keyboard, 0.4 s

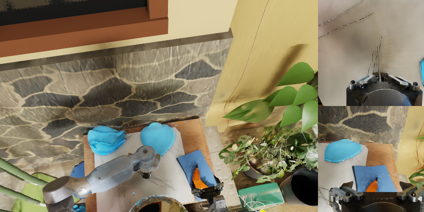R 190 1277 291, -17 59 79, 98 -1 22, 103. L -69 1373 332, 0 100 1, 28 -1 96, 7. Camera 1384, -1 88 47, 100 1 0

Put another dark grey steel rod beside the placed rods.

L> d1 f1 x7
